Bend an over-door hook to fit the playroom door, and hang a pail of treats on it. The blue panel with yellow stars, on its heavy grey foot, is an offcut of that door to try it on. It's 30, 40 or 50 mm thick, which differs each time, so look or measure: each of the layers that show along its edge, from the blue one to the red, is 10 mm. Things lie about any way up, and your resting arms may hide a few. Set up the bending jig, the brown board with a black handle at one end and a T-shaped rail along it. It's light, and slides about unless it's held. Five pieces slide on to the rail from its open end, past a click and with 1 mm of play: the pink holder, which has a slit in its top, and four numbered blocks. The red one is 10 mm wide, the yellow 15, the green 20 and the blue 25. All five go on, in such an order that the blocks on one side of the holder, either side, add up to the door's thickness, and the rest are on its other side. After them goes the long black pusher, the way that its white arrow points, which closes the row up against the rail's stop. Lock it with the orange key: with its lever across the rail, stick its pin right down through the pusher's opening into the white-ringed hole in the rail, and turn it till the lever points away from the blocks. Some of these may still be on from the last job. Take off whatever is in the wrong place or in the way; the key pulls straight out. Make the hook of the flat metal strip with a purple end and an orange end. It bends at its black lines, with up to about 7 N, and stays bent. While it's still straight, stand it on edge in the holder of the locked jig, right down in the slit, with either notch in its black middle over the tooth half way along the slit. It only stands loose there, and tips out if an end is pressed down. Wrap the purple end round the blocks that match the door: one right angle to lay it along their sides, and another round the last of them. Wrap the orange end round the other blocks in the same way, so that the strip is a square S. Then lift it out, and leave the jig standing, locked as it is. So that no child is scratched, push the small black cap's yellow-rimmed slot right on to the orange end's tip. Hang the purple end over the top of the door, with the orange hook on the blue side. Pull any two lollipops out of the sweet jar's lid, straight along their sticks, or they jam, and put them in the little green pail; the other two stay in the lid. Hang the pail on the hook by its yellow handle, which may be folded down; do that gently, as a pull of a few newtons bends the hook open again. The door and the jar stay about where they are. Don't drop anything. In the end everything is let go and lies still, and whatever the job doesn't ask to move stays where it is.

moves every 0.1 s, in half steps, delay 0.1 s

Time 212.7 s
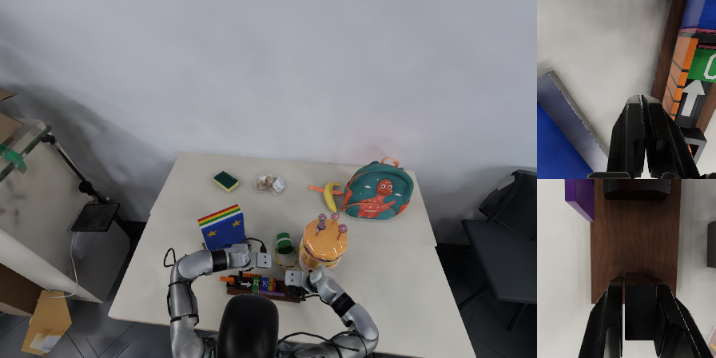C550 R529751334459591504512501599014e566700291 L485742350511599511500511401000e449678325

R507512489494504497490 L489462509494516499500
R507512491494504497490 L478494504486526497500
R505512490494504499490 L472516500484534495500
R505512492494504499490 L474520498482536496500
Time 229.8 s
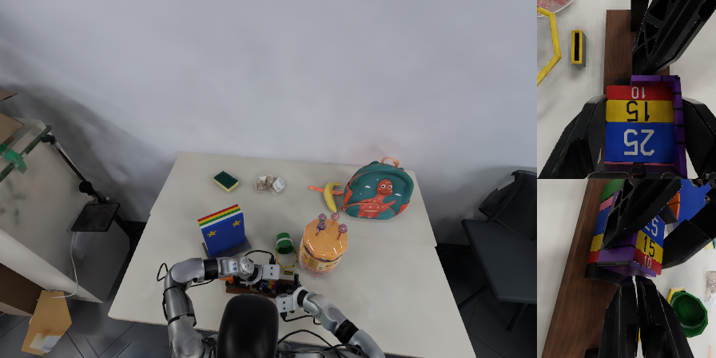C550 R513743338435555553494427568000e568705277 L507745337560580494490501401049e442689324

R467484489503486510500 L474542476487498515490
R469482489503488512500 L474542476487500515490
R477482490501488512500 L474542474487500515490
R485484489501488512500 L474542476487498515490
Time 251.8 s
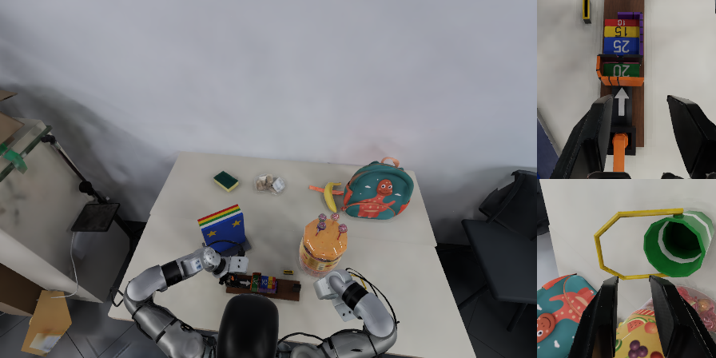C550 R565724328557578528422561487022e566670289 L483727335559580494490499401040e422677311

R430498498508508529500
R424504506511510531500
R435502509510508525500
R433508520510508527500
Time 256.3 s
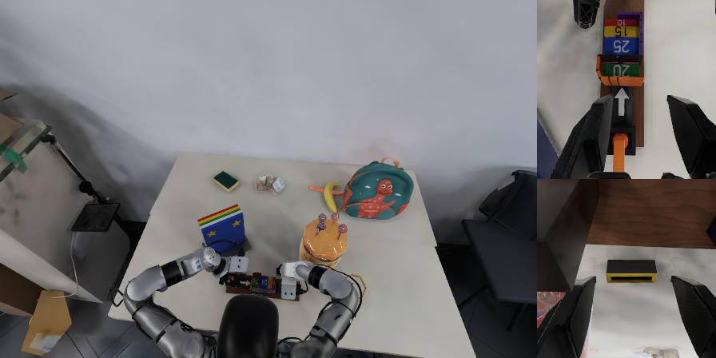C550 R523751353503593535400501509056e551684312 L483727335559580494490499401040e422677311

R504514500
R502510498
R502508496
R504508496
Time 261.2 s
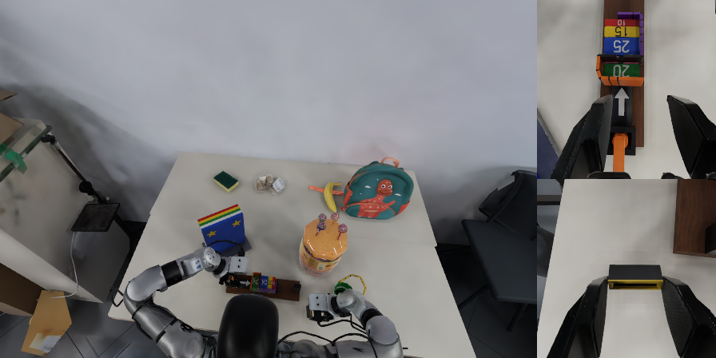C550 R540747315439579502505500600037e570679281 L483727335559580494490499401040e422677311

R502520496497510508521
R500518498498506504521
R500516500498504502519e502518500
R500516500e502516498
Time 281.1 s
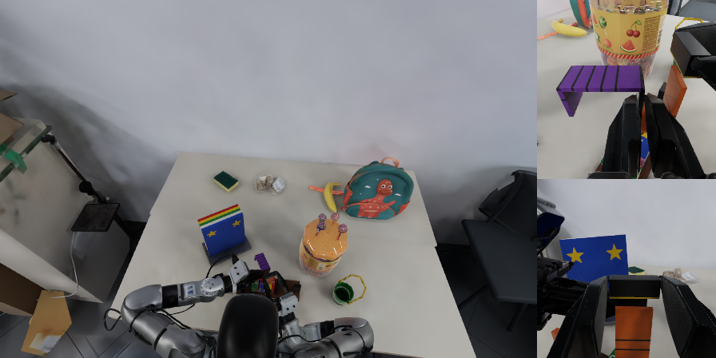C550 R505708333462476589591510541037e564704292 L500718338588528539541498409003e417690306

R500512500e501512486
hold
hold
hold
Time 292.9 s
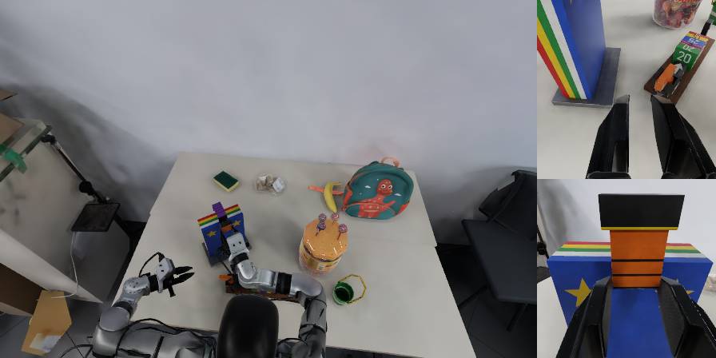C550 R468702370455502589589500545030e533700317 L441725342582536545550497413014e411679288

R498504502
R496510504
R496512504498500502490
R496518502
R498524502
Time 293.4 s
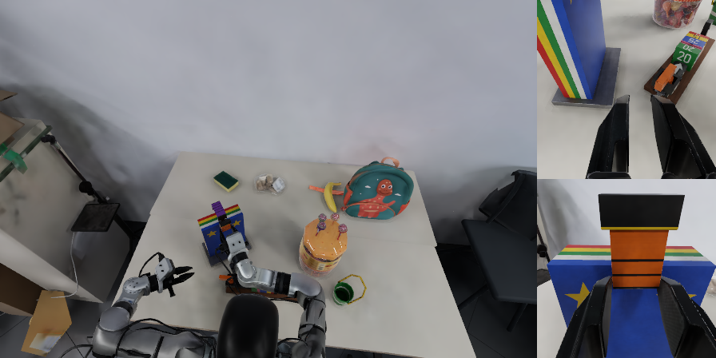C550 R468702370455501589589501545030e532700317 L441724342582536545550497413014e411679288

R498520502
R498516502
R500512500
R500512498
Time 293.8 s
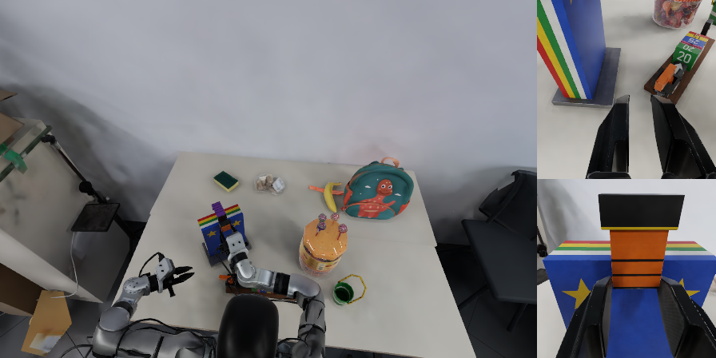C550 R467703371455501589589501545030e532701317 L441725342582536545550497413014e411679288

R500512498
R500512498
R500508498
R500506500
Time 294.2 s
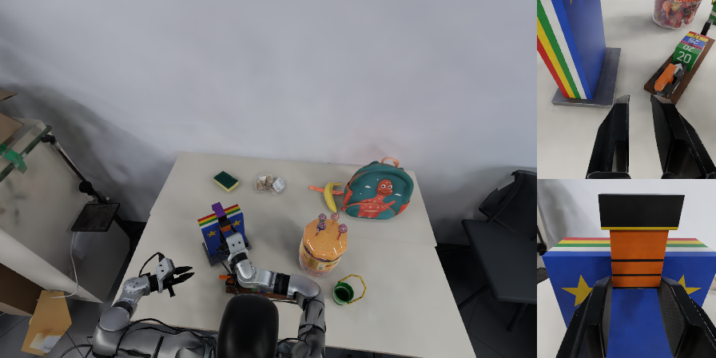C550 R467704371455501589589501545030e532701317 L441725342582536545550497413014e411679288

hold
hold
hold
hold
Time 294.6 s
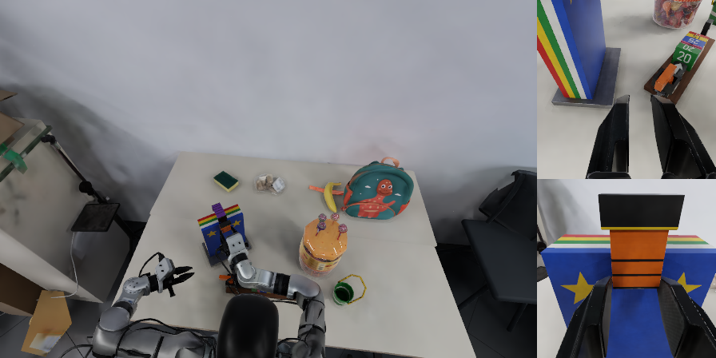C550 R467705371455502589589501545030e532702316 L441725342582536545550497413014e411679288

R500504500
R500510500500500502490
R500520500
R500524500
R500524500
R500518500
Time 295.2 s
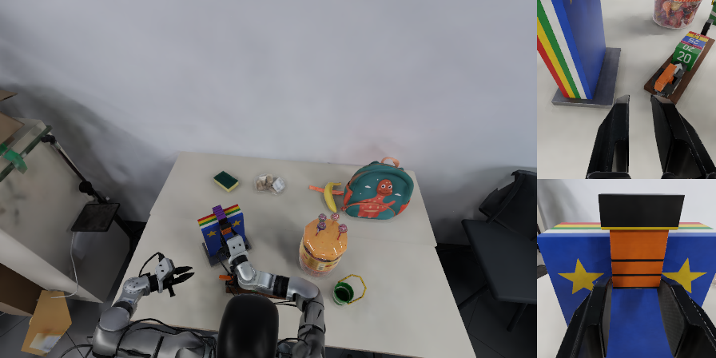C550 R467709371455502589589502545030e531704316 L441724342582536545550497413014e411679288

R498516500
R498510500
R500510500
R500514498
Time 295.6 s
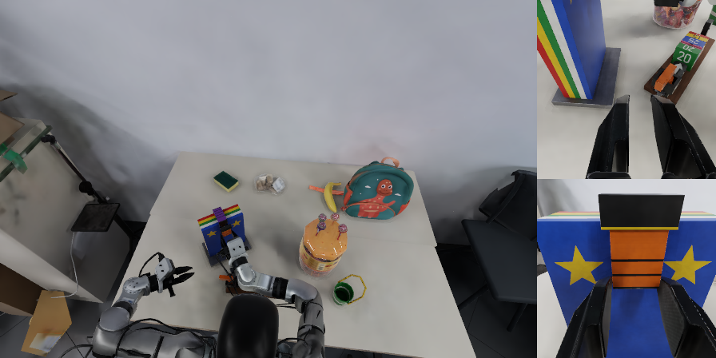C550 R467711371455501589589502545030e531706315 L441724342582536545550497413014e411679288

R500516498
R498508500
R498502500
hold
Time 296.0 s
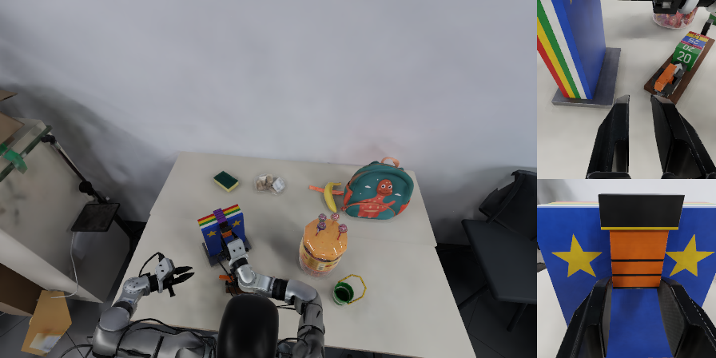C550 R467713371455501589589502545030e530707314 L441724342582536545550497413014e411679288

hold
hold
R500500498500500500523
R500502498500500500523
R500502498500500500520
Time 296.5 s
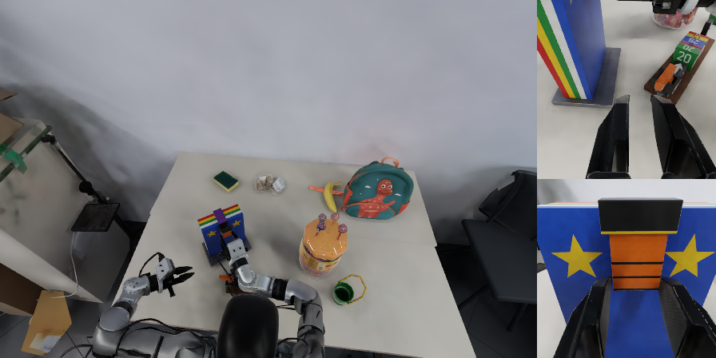C550 R467713371455501589589502545040e530707314 L441724342582536545550497413014e411679288

hold
hold
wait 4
R512500475
R528498450
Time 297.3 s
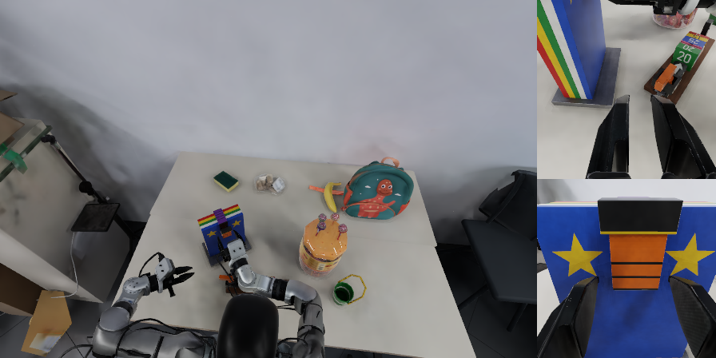C550 R468714370455501589589502545052e531707314 L441724342582536545550497413014e411679288

R554474443494508504500
R568450448489516511500
R583432465481526518500
R592420476480530522500
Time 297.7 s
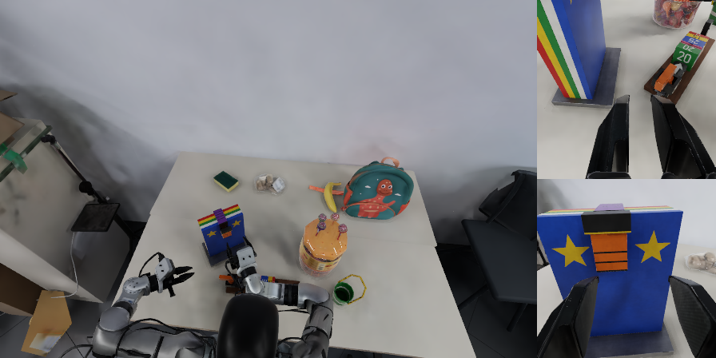C550 R480708361464505593593508535052e541704313 L441724342582536545550497413014e411679288

R589428487484528519500
R581444487487524515500
R573454490491520511500e539484483
R550466494495514508500e525492486
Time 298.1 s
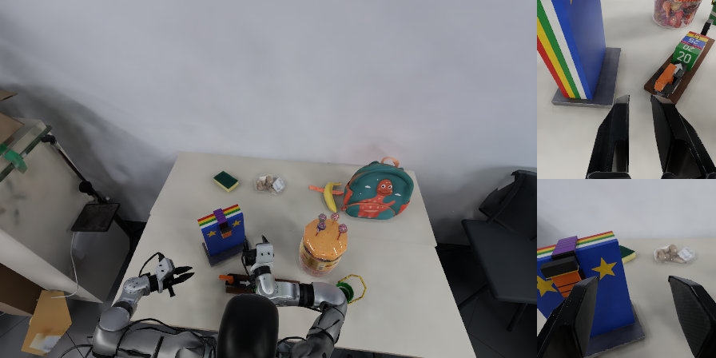C550 R495697359479510597596519519052e549699311 L441724342582536545550497413014e411679288

R554470494497514506500
R566470495498516504500
R582468493498520502500
R554478494496512504500
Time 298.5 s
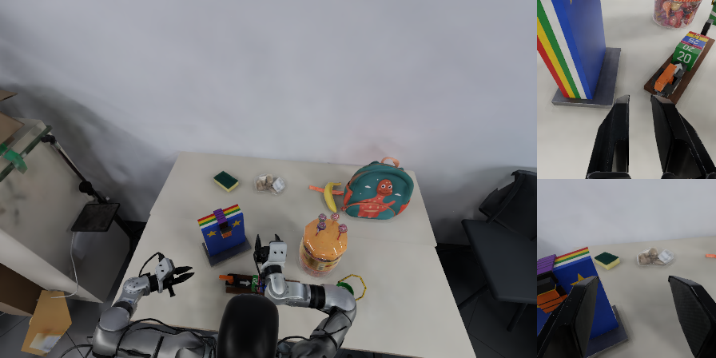C550 R504692358487510599597521511052e554696308 L441724342582536545550497413014e411679288

R554480494498512502500
R564478495500512498500
R582472493502516496500
R556480495502510498500
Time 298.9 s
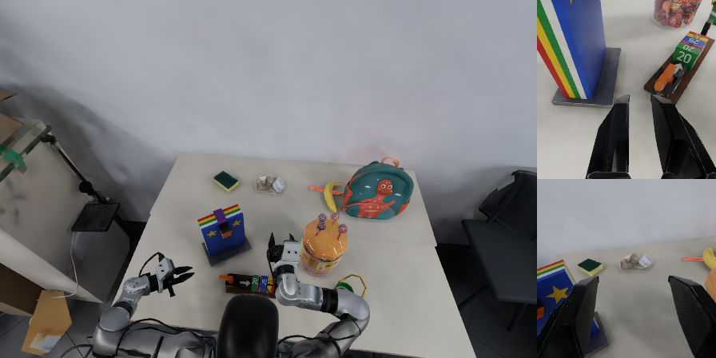C550 R517687357497510599598520501052e562691301 L441724342582536545550497413014e411679288

R554486496502508496500
R564488495503510490500
R582484493505514488500
R556486495505508492500
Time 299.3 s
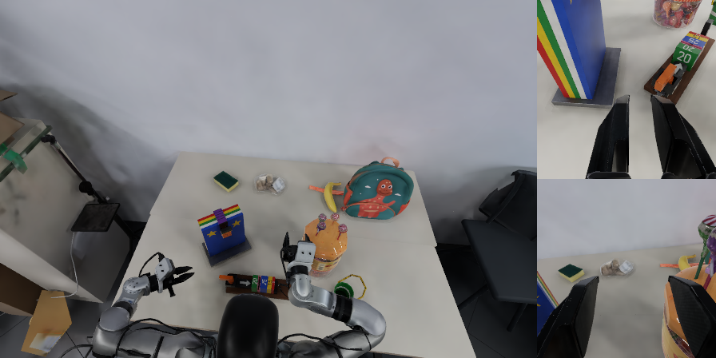C550 R527686356502508600599515496052e567686293 L441724342582536545550497413014e411679288

R546492496505506492500
R542496499505504490500
R546496498505506488500
R538494499505504492500
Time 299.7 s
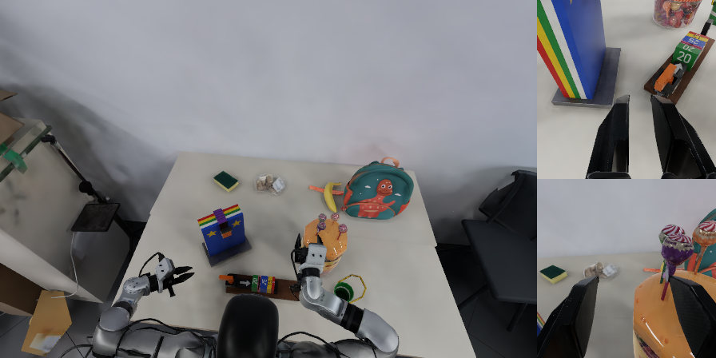C550 R535685354506506600599508493052e570681284 L441724342582536545550497413014e411679288

R532496499505504494500
R528496500503504494500
R524496502503504494500
R526500502501504494500
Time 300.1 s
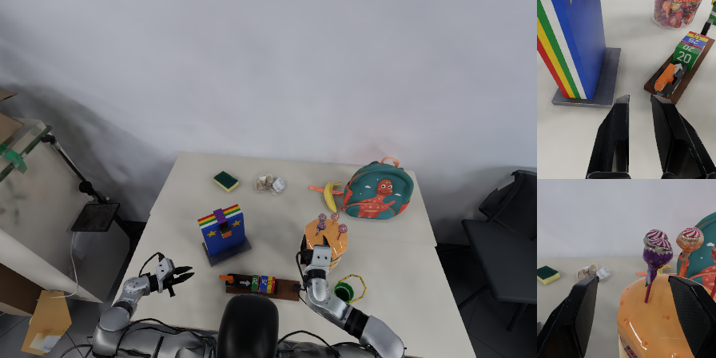C550 R539685354506504600600505493052e570677279 L441724342582536545550497413014e411679288

R528502502501506494500
R530500502501506494500
R524500502502506496500
R520500502502506496500
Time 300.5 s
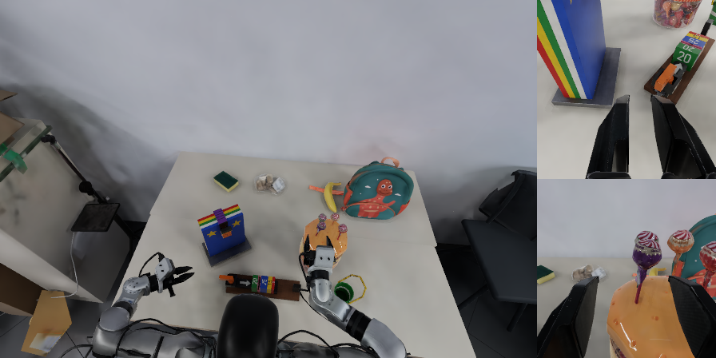C550 R542685353507503600600502493052e570675277 L441724342582536545550497413014e411679288

R514502503
R514502503
R514502503
R512502503
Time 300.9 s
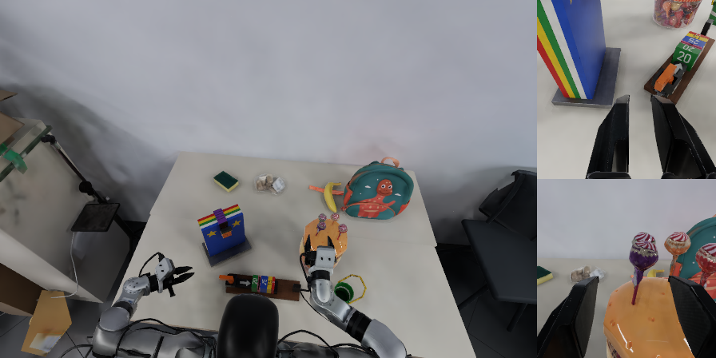C550 R542685353508502600600501492052e570675276 L441724342582536545550497413014e411679288

R510502503
R506502501
R504502502
hold
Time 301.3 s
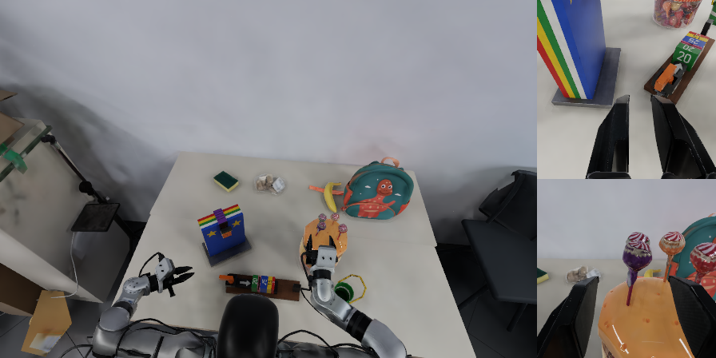C550 R543685354509502600600501491052e570675276 L441724342582536545550497413014e411679288

hold
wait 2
R501498516
R504494530
R505492536
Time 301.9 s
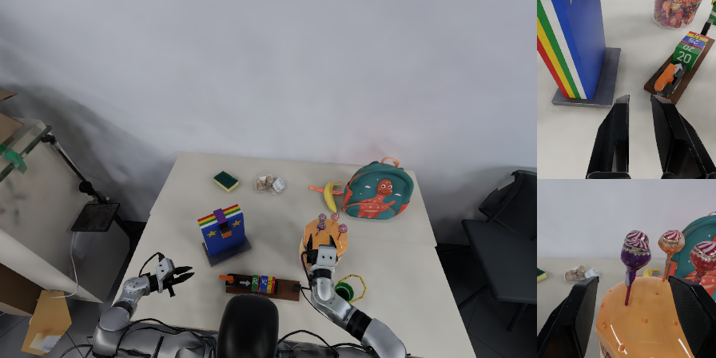C550 R544685355509502600600500490052e570676277 L441724342582536545550497413014e411679288

R506492526
R504494522
R499494518
R497494518
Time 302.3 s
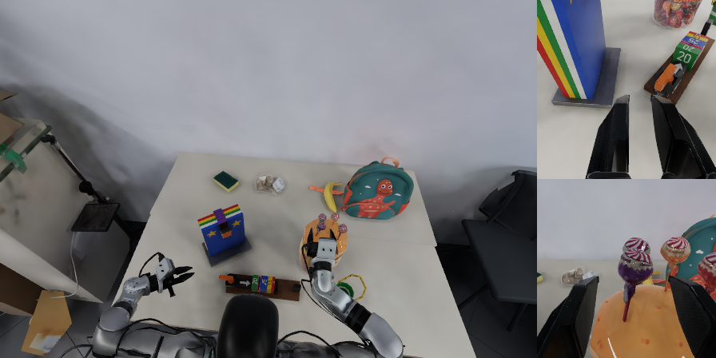C550 R544685360510503599600500490052e570679281 L441724342582536545550497413014e411679288

R499494518
R499492518
R497492518
R499492512
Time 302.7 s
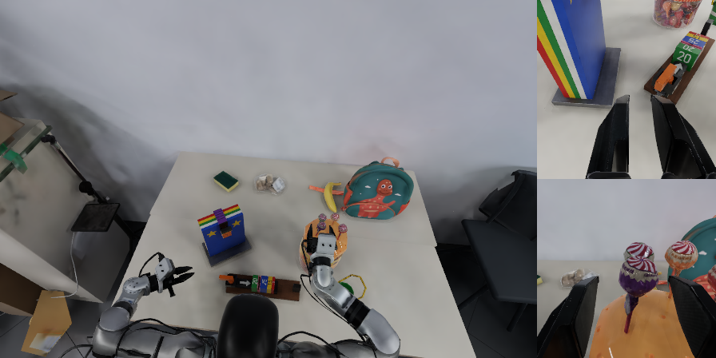C550 R545685363510503599600500490052e570681283 L441724342582536545550497413014e411679288

R499492506
R498492500
R496492500
R496490500
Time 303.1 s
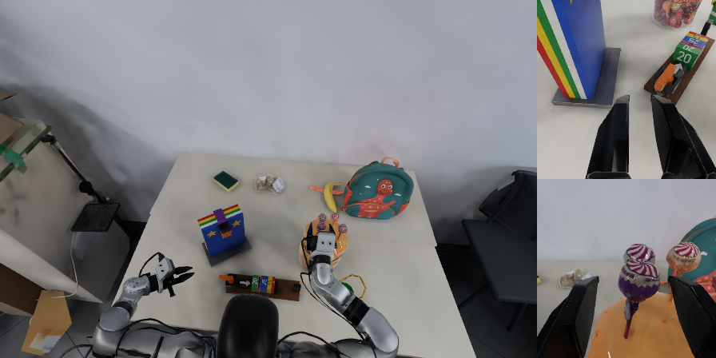C550 R545685364510503599599500490052e570682284 L441724342582536545550497413014e411679288

R496490500
R496492500
R498496500
hold
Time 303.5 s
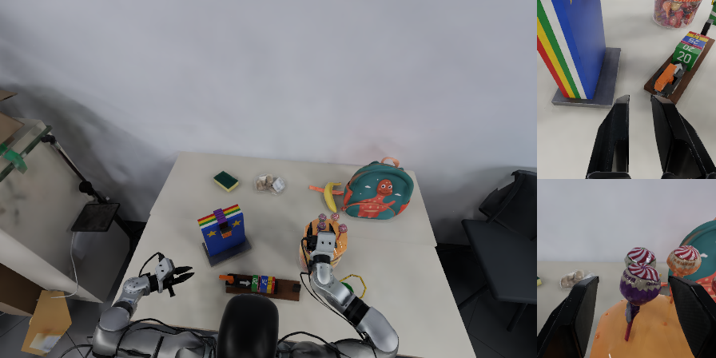C550 R544684364510502600600500490052e570682284 L441724342582536545550497413014e411679288

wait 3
R502500500
hold
hold
R504500500
R504502500
hold
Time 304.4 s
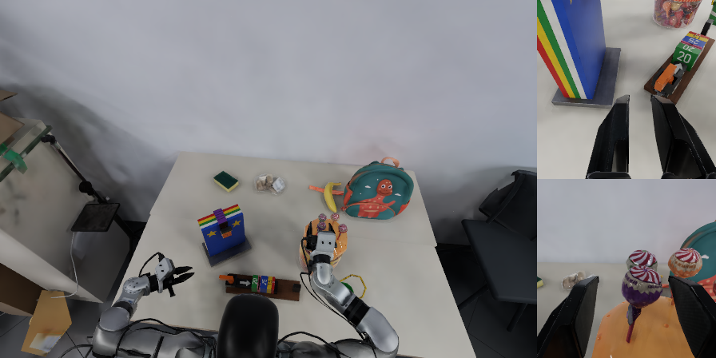C550 R544684364509502600600500491052e570682284 L441724342582536545550497413014e411679288

hold
hold
hold
R500500500500498500495
R500500500500498500495
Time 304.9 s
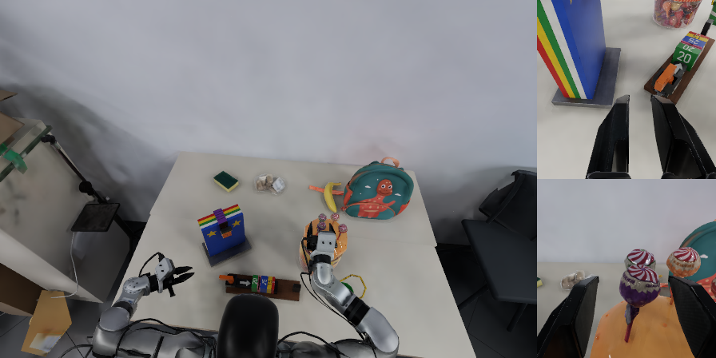C550 R545684364509502600600500491051e570681284 L441724342582536545550497413014e411679288

R500500500500500500495
R500500500500500500495
R500500500500500500495
R498500500500500500495
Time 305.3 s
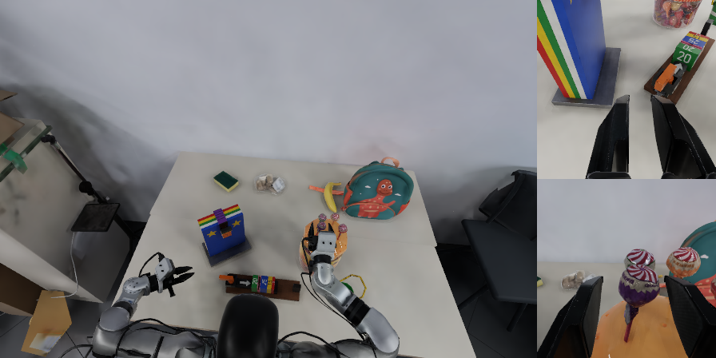C550 R545684364509502600600500491043e570681284 L441724342582536545550497413014e411679288

R500500500500500500495
R498500500500500500495
R500500500500500500495
R500500500500500500495
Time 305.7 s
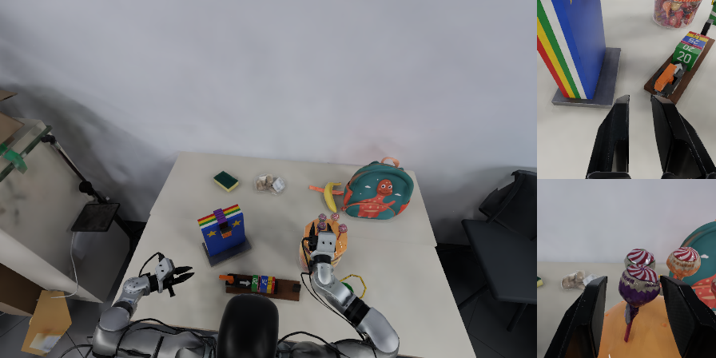C550 R545684364509502600600500491038e570681284 L441724342582536545550497413014e411679288

R500500500500500500495
R498500500500500500495
R500500500500500500495
R500500500500498500495
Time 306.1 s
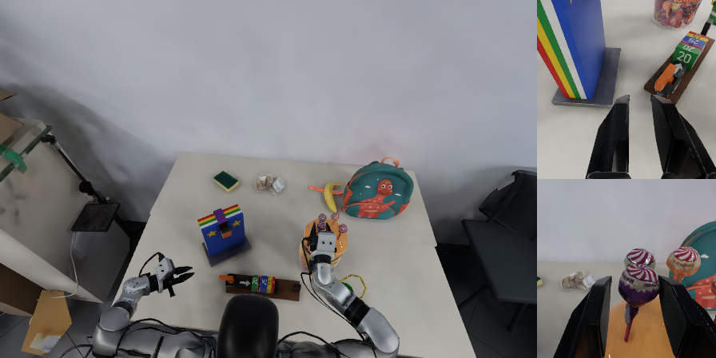C550 R545684364509502600600500491030e570681284 L441724342582536545550497413014e411679288

R500498500500498500495
R500500500500500500495
R500500500498500500495
R500500500498500500495
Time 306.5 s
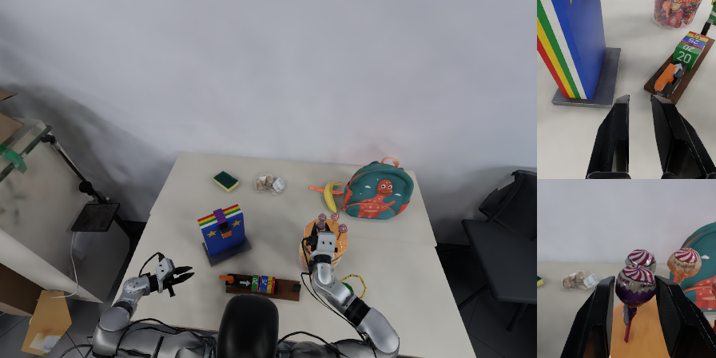C550 R544684364508502600600500492027e570681284 L441724342582536545550497413014e411679288

R500500500500500500495
R500500500500500500508
hold
hold
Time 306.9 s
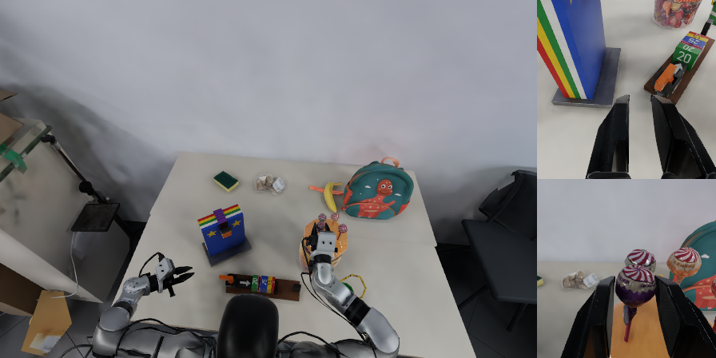C550 R545684364509502600600500491027e570681284 L441724342582536545550497413014e411679288

hold
R502494500
R502488500
R502482500
R502478500
R506458501
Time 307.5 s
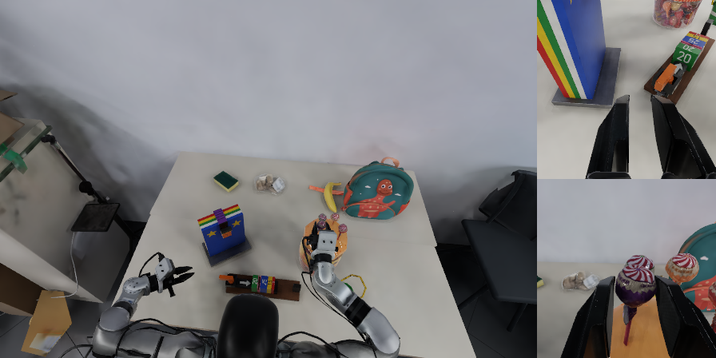C550 R545682364509502600600500491027e570680283 L441724342582536545550497413014e411679288

R508436501
R521424482505506490500
R529430463506510479500
R538434447511516469500
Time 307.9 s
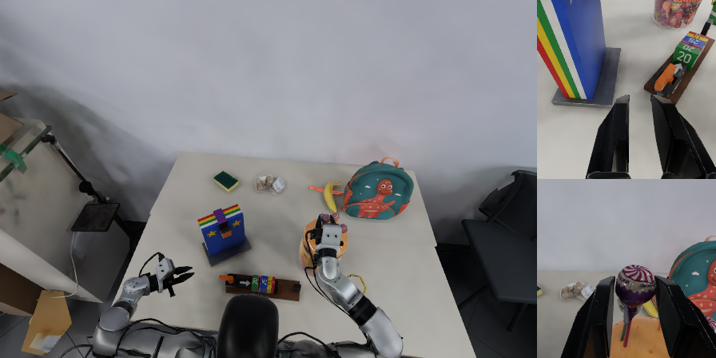C550 R547671363511499599599496489027e569675281 L441724342582536545550497413014e411679288

R533438443513514467500
R546464446516522471500
R556490451516528479500
R557530467513530491500
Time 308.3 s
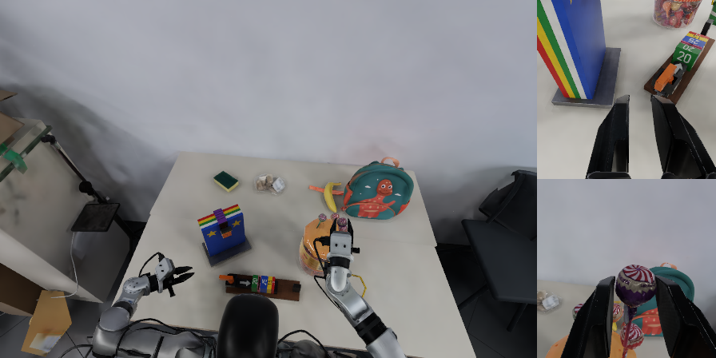C550 R556661353522487597594478475027e567667269 L441724342582536545550497413014e411679288

R560552479510532499500
R551560490506526505500
R547564490505526508500
R547568488503526510500
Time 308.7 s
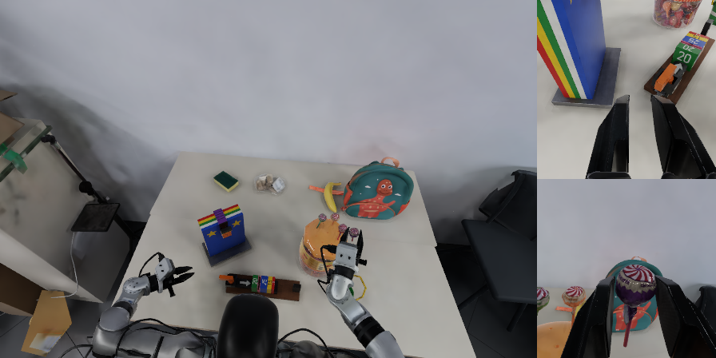C550 R565668349538481590588479458027e567666268 L441724342582536545550497413014e411679288

R547576488501528510500
R543578482495526512500
R534582479489522515500
R530580477485520517500
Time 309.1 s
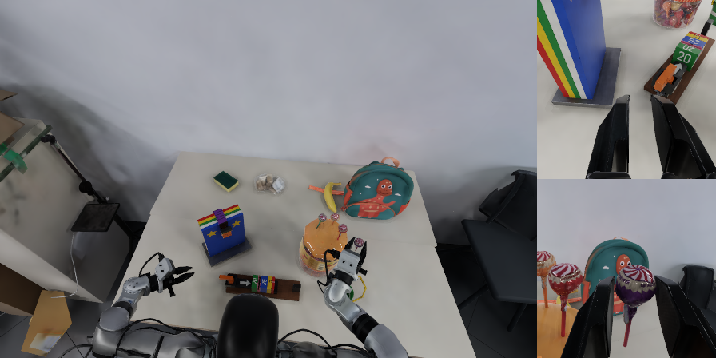C550 R572681347553485584583485446027e569671273 L441724342582536545550497413014e411679288

R518586476482516520500
R510588475478514522500
R506578475478510520500
R506578475476510522500
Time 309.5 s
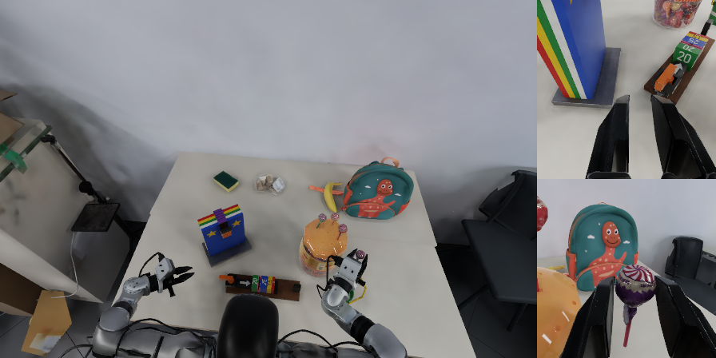C550 R575695343562501579578489439027e570674274 L441724342582536545550497413014e411679288

R506580473476510520500
R504578476478508520500
R503554482483506513500
R503544484487504511500
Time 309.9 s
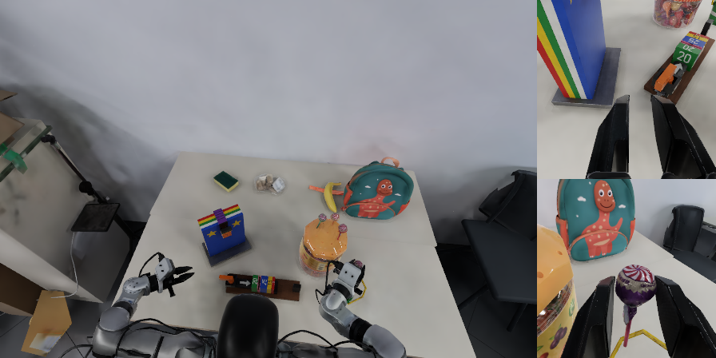C550 R576705340564515575577490436027e570676275 L441724342582536545550497413014e411679288

R501542486487504511500
R501544486487504511500
R499538486487504511500
R501534486489504509500
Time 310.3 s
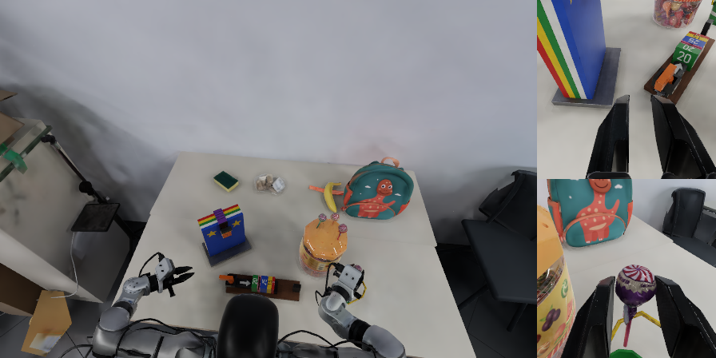C550 R576710338565523572575491435027e570677275 L441724342582536545550497413014e411679288

R501532488489502507500
R499530488491502507500
R499530490491502507500
R501530490491502507500
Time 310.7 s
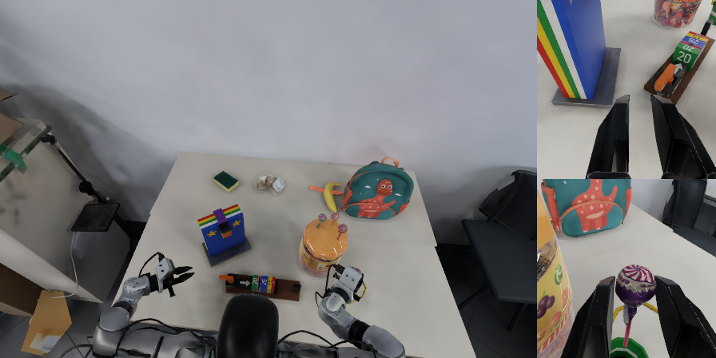C550 R576713337565527571575491434027e571678276 L441724342582536545550497413014e411679288

R501524490492502505500
R501516490494502502500
R499512492
R501510494
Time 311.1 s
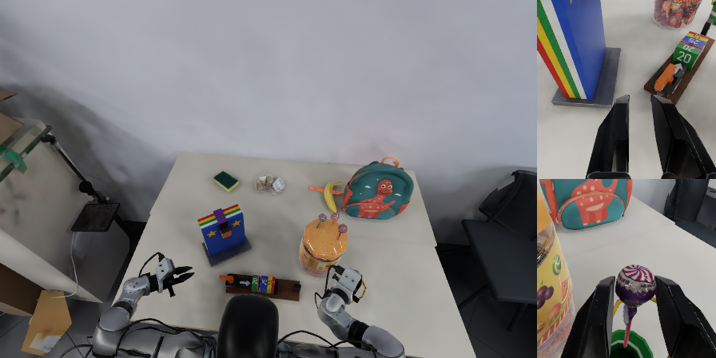C550 R576715336565530570575492434027e571678276 L441724342582536545550497413014e411679288

R501510494
R501510494
R500510494
R500506496
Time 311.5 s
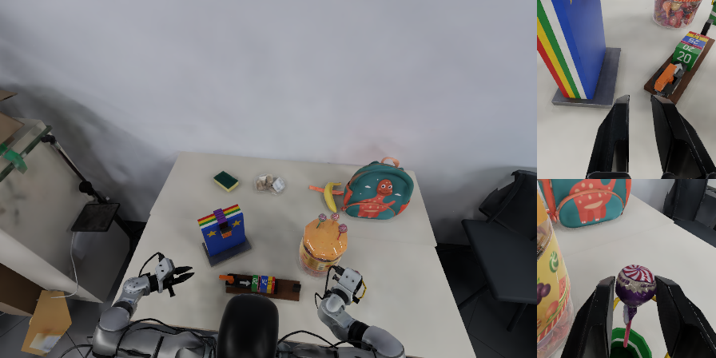C550 R576716336565531570575491434027e571678276 L441724342582536545550497413014e411679288

hold
hold
hold
R496524498500500500490
R492548497
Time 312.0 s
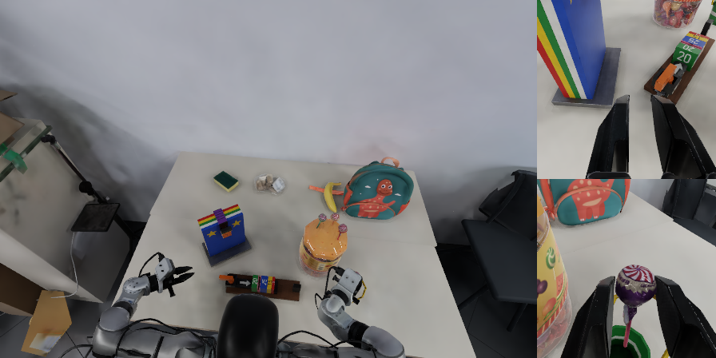C550 R576717335565532569575491434027e571679276 L441724342582536545550497413014e411679288

R492538499
R496530498
R496530498
R492540497
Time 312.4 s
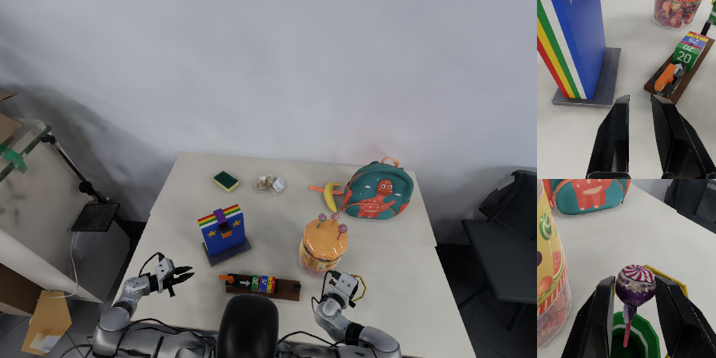C550 R574725335565532569575491434026e571685278 L441724342582536545550497413014e411679288

R498522498
R498516498
R498516498
R494520499
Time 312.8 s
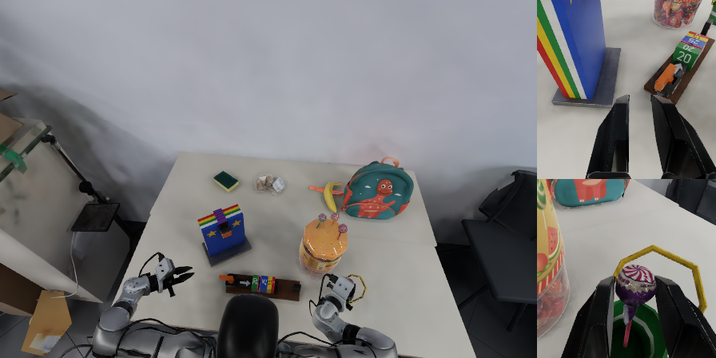C550 R573730334565532569574491434026e571691279 L441724342582536545550497413014e411679288

R496516500
R496514500
R496516498
R496516498
